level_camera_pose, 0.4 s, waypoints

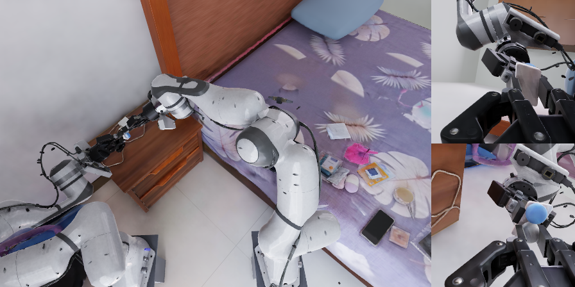R -382 867 588, -83 43 -36, -17 -81 -57, 22. L -398 882 566, 83 -41 37, 37 91 18, 29. Camera 1135, -1 86 51, 100 1 0
R404717397417543464483419443022 L401721391583459537537591518029

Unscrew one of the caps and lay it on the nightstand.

R407715398417543463491425434000 L400720392583459537537591518000
